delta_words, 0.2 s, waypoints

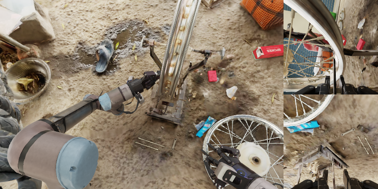R 218 596 -49, -38 77 52, -80 0 -60, 31. L 45 633 302, 86 10 50, -2 98 -17, 20. Camera 851, -7 95 30, 100 7 0

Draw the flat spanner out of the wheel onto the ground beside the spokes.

R right 0 close 1 L right 15 down 2 away 7 tipaway 1 close 1
